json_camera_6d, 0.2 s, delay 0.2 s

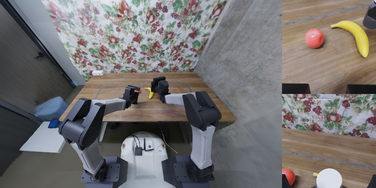R 120 -67 761, -26 -55 79, 96 -21 17, 42. L -46 61 717, 29 -15 95, 94 25 -25, 14. Camera 618, -1 -69 -72
{"right": {"position": [0.120, -0.067, 0.761], "rotation": [-0.068, -0.809, -0.583, 0.963, -0.207, 0.175], "gripper": 0.042}, "left": {"position": [-0.046, 0.061, 0.717], "rotation": [0.197, -0.958, -0.210, 0.937, 0.247, -0.248], "gripper": 0.014}}

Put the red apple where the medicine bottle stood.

{"right": {"position": [0.120, -0.067, 0.760], "rotation": [-0.069, -0.809, -0.584, 0.962, -0.208, 0.175], "gripper": 0.031}, "left": {"position": [-0.054, 0.007, 0.737], "rotation": [0.170, -0.958, -0.230, 0.948, 0.223, -0.227], "gripper": 0.074}}
